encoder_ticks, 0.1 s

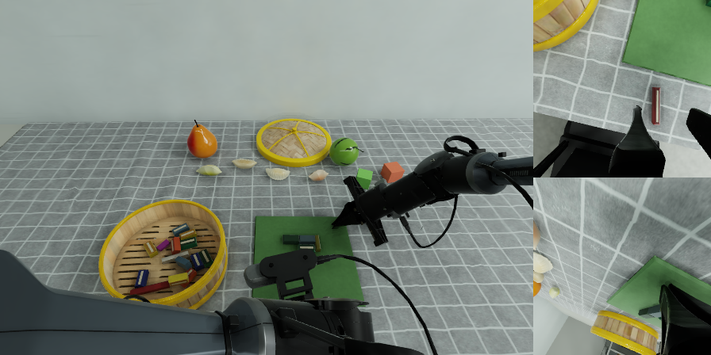R joints 6 117 -66 53 46 33, 381 -130 19, 10 60 -79, -89 -30 -34, 0. L joints -76 106 -69 27 59 -105, 164 -10 48, 34 8 -94, 23 -97 0, 51. Camera 4 27 507, 73 -1 -68, -1 -100 0
2112,3376,1297,2646,2573,2425,0,1181,3260,1264,2356,2722,849,51

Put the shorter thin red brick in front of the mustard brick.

2112,3376,1297,2646,2573,2425,0,1187,3271,1277,2358,2691,848,41
